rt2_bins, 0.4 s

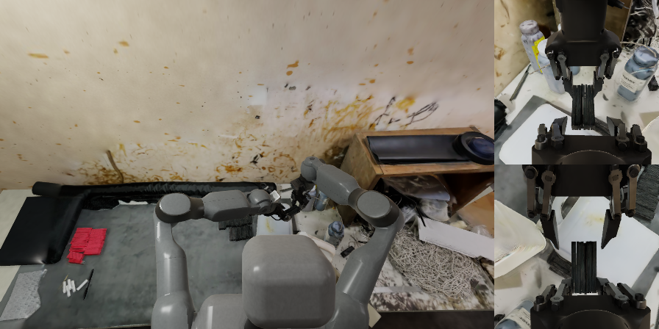R 567 -237 253, -4 7 -100, 87 49 0, 36. L 535 -190 269, 30 -56 -77, -88 -48 0, 62. Camera -113 36 1359, 67 -2 -75, -3 -100 1

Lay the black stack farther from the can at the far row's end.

0 128 128 128 128 128 128 255 132 122 120 127 128 128 78
